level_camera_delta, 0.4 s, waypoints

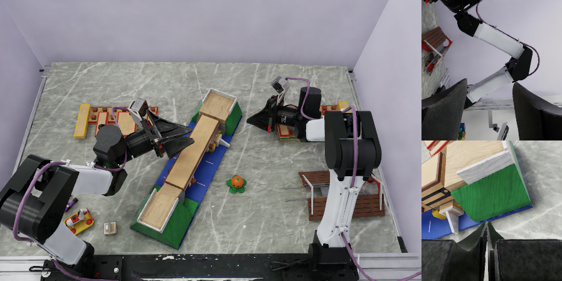R 154 906 639, -88 24 41, 47 46 75, 0. L -37 745 476, 88 -9 46, -9 -100 -3, 53. Camera 974, 3 85 52, 100 -3 0

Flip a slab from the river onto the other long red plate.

R478504494505494504500 L501500500500499500501
